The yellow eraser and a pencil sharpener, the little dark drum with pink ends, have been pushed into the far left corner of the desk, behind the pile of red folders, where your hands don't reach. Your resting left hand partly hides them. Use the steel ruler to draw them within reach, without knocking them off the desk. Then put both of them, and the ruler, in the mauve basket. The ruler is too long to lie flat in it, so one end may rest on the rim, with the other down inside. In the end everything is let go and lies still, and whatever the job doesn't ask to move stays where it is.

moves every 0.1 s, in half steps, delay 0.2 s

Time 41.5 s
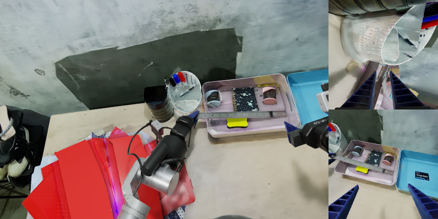C560 R569664327479564574596499528102e610559254 L498698353539540583519408535029e441657236

hold
hold
hold
hold
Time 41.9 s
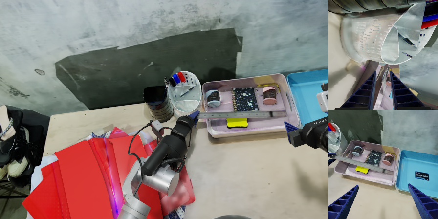C560 R569664327479564574596499528102e610559254 L499698353539540583519408535029e441657235

L491490484
L482482466
L469476449499502504507
L465468442500502508507
L453454448508508522518
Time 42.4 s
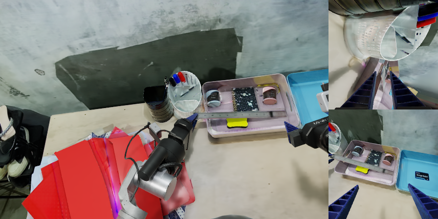C560 R569664327479564574596499528102e610559254 L495695347539541583521409535032e436658231

L446448455512514533514e417482477
L435442459514518544525e402466489
L437438457515522550518
L439434459515522550525
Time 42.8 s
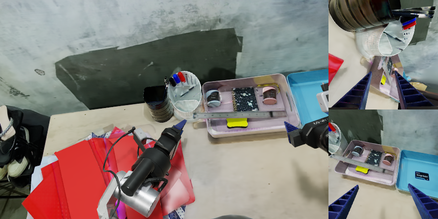C560 R569664327479564574596499528103e610559254 L483686337536544582544414527056e422656224

L441440460513520547517
L450446464513518539520
L455454469511516535512
L464464475509512528514e463468489
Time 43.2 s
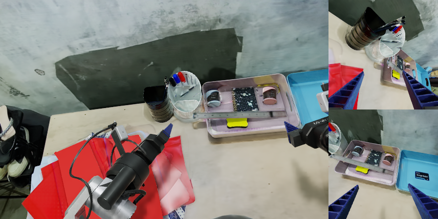C560 R569664327479564574596499528103e610559254 L470674329532548582573433511086e405647222

L471470480508510524508e474474489
L478480486505506515508
L484488489502504511500
L493494495
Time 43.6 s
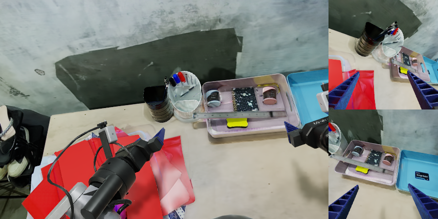C560 R569664327479564574596499528103e610559254 L464668325529549582584447501100e398640221

L496496499
hold
hold
hold
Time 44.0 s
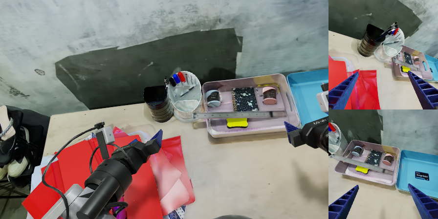C560 R569664327479564574596499528103e610559254 L463667324529549582586448501102e397639220

hold
hold
hold
hold
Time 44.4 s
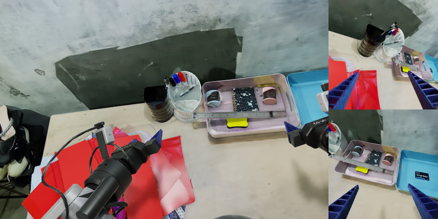C560 R569664327479564574596499528103e610559254 L463667324529549582586448501102e397639220

hold
hold
hold
hold
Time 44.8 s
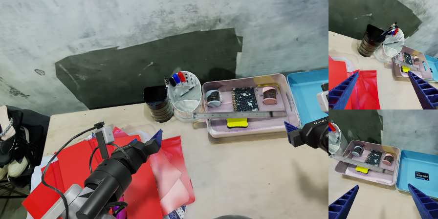C560 R569664327479564574596499528103e610559254 L463667324529549582586448501102e397639220

hold
hold
hold
hold
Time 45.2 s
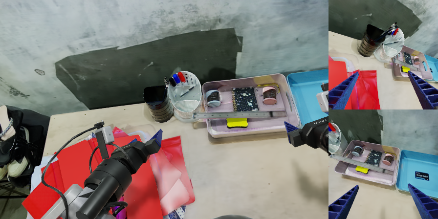C560 R569664327479564574596499528103e610559254 L463667324529549582586448501102e397639220

done
